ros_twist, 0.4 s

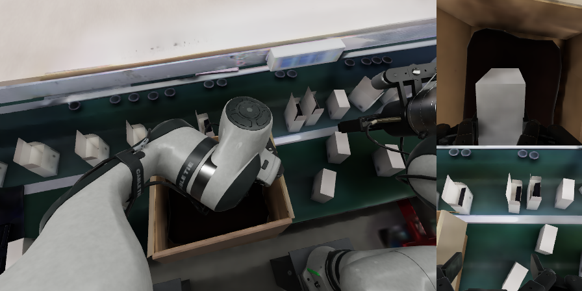R 344 -368 381, 45 0 -89, -2 -100 -1, 89. L 302 -37 246, 1 0 -100, -100 -7 -1, 50. Camera 127 42 852, 44 -9 -89, -21 -98 0

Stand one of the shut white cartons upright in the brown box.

right_twist: {linear: {x: 0.000, y: 0.000, z: 0.000}, angular: {x: 0.00, y: 0.00, z: 0.00}}
right_gripper: {position: 0.089}
left_twist: {linear: {x: -0.003, y: -0.011, z: -0.027}, angular: {x: 0.00, y: 0.00, z: -0.10}}
left_gripper: {position: 0.050}
